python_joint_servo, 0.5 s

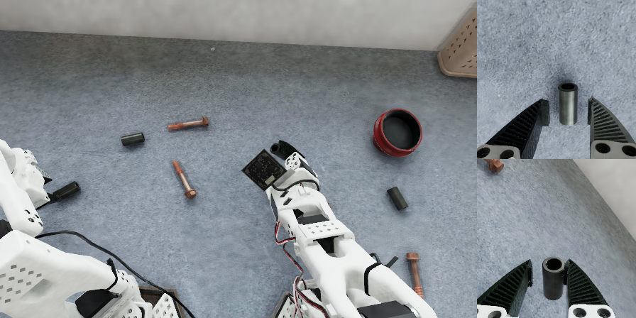R joints -13 -19 73 -24 -47, 235 -73 59, 85 17 -50, 47 -67 57, 17. L joints -49 17 -4 77 -7, 162 280 41, 0 0 -100, 80 60 0, 28. Camera 42 -2 451, 41 -1 -91, 3 -100 2
right.servo_j([-0.224, -0.340, 1.277, -0.417, -0.813])
right.gripper.move(0.017)
left.servo_j([-0.849, 0.301, -0.069, 1.337, -0.115])
left.gripper.move(0.028)

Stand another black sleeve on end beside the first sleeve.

right.servo_j([-0.208, -0.122, 1.314, -0.800, -1.180])
right.gripper.move(0.000)
left.servo_j([-0.849, 0.302, -0.070, 1.338, -0.114])
left.gripper.move(0.026)
